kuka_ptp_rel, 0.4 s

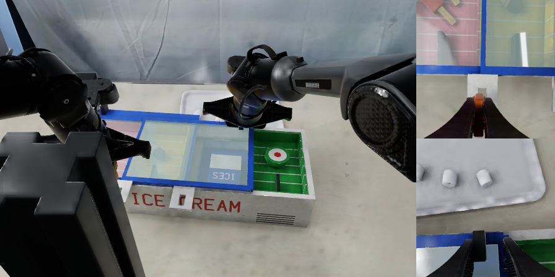R joints 33 112 -76 -33 35 60, 436 -106 114, 57 -3 -82, -7 -100 -1, 25. L joints -42 83 -58 11 55 -41, 258 127 157, 33 -4 -94, -7 -100 2, 8. Camera -157 -48 592, 75 2 -66, 3 -100 0

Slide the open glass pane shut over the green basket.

R: PTP_REL {A1 -7.58, A2 -4.40, A3 6.96, A4 2.80, A5 -5.59, A6 -8.29}
R: GRIP(23.5)
L: PTP_REL {A1 -6.68, A2 5.35, A3 -5.64, A4 1.54, A5 1.50, A6 -7.16}
L: GRIP(0.0)
